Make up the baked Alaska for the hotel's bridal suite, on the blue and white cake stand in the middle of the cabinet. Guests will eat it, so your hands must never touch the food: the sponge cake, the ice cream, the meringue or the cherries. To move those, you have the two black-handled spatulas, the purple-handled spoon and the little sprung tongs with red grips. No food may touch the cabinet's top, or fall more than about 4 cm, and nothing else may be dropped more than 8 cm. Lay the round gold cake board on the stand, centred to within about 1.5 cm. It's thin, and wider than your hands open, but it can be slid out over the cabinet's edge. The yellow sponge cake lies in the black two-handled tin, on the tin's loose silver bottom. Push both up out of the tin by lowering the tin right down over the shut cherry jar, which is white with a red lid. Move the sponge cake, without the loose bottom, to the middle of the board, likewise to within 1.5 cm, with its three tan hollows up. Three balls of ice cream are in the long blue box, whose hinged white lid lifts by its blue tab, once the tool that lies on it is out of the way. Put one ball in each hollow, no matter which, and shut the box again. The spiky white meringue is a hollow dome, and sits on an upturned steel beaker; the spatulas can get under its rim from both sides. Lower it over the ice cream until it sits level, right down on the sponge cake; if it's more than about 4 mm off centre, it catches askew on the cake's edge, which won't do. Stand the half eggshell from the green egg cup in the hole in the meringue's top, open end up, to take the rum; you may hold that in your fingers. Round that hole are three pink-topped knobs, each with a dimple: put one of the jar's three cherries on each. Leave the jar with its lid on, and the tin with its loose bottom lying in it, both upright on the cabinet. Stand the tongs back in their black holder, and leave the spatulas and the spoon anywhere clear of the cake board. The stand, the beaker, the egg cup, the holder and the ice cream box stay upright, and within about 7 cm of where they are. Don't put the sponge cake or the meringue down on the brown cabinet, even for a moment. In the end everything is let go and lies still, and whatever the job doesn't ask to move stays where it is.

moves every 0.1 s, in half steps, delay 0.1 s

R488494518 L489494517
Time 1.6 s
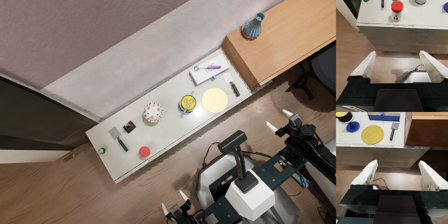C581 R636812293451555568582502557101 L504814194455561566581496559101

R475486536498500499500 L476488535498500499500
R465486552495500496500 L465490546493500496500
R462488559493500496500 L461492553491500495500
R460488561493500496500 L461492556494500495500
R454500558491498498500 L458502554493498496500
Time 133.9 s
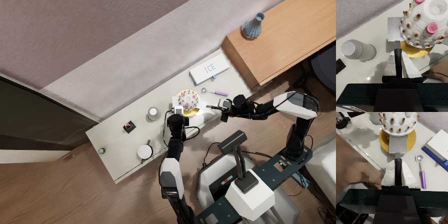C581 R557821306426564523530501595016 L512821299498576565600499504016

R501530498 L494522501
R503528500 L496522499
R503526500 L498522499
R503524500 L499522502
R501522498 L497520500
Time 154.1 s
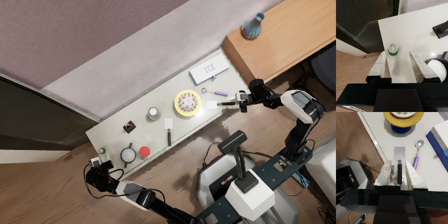C581 R580828314423564496495501600035 L410835245474564572594500534055

L485498506502492501500
L485498506502492501500
L492500504
L496500502
hold
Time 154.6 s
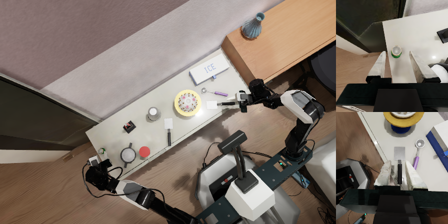C581 R580828314423564496495501600035 L408834246471564571593500538055

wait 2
L496512507
L493524515
L493536518498502499492
L493538518498502499492
L493534518500502500495
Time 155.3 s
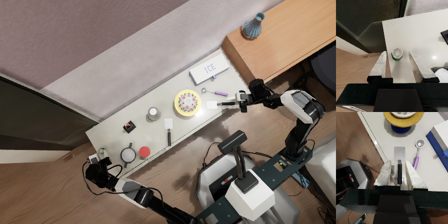C581 R580828314423564496495501600035 L406839248470564571592500538050

L494532516
L498520509500500500478
L499508504500500500478
L499498502500500500488
hold
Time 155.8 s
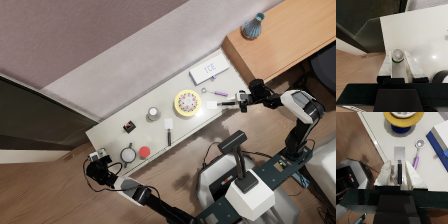C581 R580828314423564496495501600035 L406844251471564571593500538028

hold
hold
L500476500500502500507
L502454501
L515432513
L530424520
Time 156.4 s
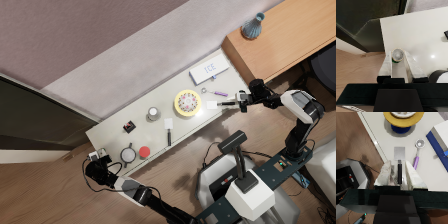C581 R580828314423564496495501600035 L406840251472565571592499538028

L555422530
L573424540
L583420548
L583418548
L584422546
